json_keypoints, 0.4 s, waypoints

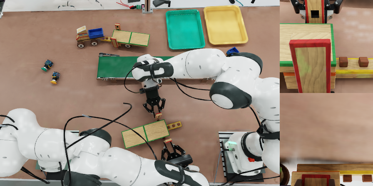R 161 -57 49, -84 -23 -48, 28 -96 -3, 31. L -1 -112 47, 82 27 -51, 30 -96 -3, 31. Camera -22 4 1024, 31 4 -95, 1 -100 -4
{"right": {"points": [262.2, -29.2, 107.0, 153.7, -32.3, 49.8, 167.8, -81.1, 48.2]}, "left": {"points": [-98.9, -144.0, 107.9, 6.6, -136.2, 45.9, -8.4, -87.7, 47.2]}}

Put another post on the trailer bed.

{"right": {"points": [257.9, -28.5, 102.3, 154.4, -45.5, 43.2, 160.1, -64.7, 42.1]}, "left": {"points": [-100.4, -135.2, 102.5, 1.4, -112.2, 42.3, -4.3, -93.0, 43.3]}}
